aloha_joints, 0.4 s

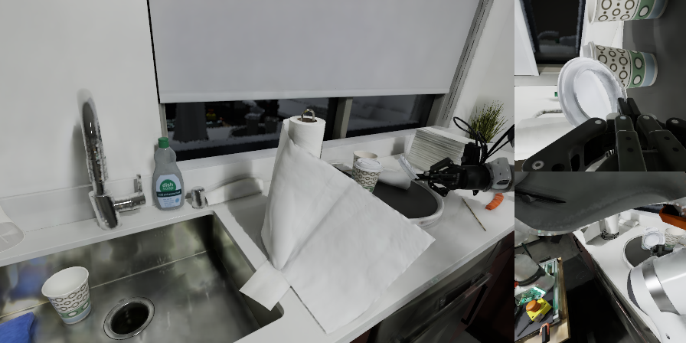R joints -57 39 16 -105 75 103 124, 609 -221 120, 64 75 -16, -7 -15 -99, 5. Camera 142 559 438, 84 -37 -40, -39 -92 4
[-0.991, 0.687, 0.278, -1.839, 1.314, 1.795, 2.169, 0.05]

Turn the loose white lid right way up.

[-1.025, 0.687, 0.316, -1.847, 1.299, 1.815, 1.242, 0.00]
